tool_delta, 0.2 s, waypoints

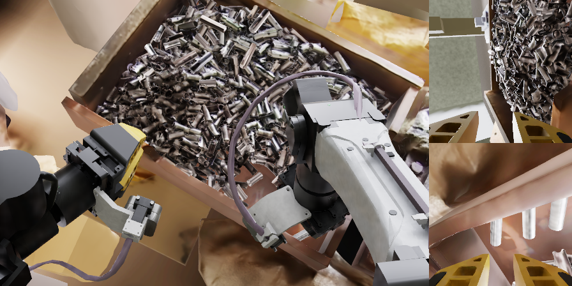R 139 673 154, 8 98 -17, -51 18 84, 18. L -102 553 220, 63 34 70, -23 94 -25, 27. Camera 702, 0 93 37, 100 0 0

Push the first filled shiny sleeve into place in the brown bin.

R493496509502500502500 L500500500500500500499
